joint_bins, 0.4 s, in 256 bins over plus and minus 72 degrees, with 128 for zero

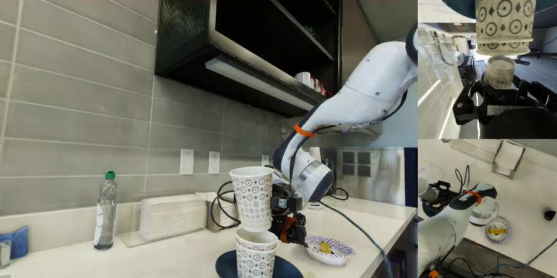R joints 1 24 -14 -119 78 68 -142, 489 178 208, -17 98 11, -98 -18 5, 73. Camera 232 527 295, 76 -65 8, -65 -75 6

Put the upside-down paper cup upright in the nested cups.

129 128 127 128 128 128 128 224
